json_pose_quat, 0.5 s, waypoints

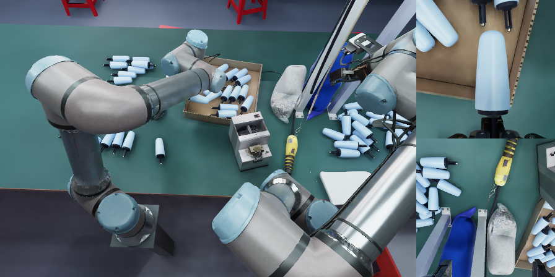R 378 -379 429, 48 0 -88, -2 100 -1, 88. L 558 164 136, 0 22 -98, -100 -1 0, 10. Camera -169 36 988, 50 1 -86, 4 -100 0
{"right": {"position": [0.378, -0.379, 0.429], "rotation": [0.248, -0.010, 0.969, -0.005], "gripper": 0.088}, "left": {"position": [0.558, 0.164, 0.136], "rotation": [0.079, -0.706, 0.699, 0.079], "gripper": 0.010}}

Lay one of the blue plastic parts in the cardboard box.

{"left": {"position": [0.553, 0.167, 0.099], "rotation": [0.093, -0.698, 0.703, 0.097], "gripper": 0.000}}
